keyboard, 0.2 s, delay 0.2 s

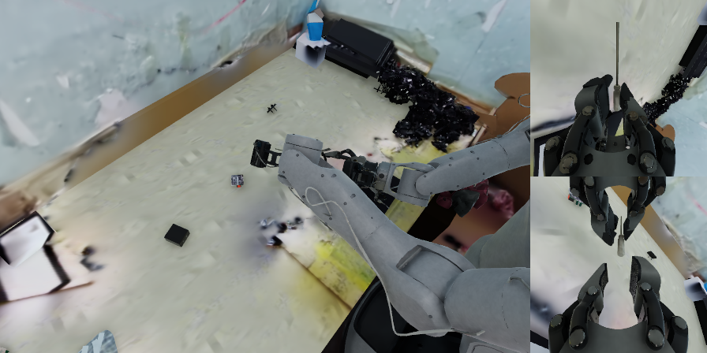R 163 669 531, -90 14 41, 22 -66 71, 29. L 97 661 547, 11 74 67, 21 -67 71, 9. Camera 754, 0 81 58, 100 0 0

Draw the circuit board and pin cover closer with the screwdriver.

R> a1 L> x9
